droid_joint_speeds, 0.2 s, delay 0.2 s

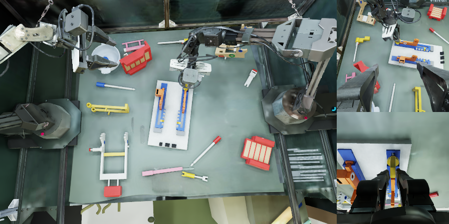R joints -30 23 6 29 70 -120, 114 -65 60, -46 12 -88, -19 -98 -4, 8. L joints 42 -35 34 -41 50 53, 133 167 299, 5 -82 -57, -100 -7 1, 63. Camera -204 20 861, 26 -1 -97, -6 -100 -1

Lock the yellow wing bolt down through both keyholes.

[0.00, 0.01, 0.01, 0.00, -0.02, -0.01, 1.00, 0.00, 0.00, 0.00, 0.00, 0.00, 0.00, 0.00]
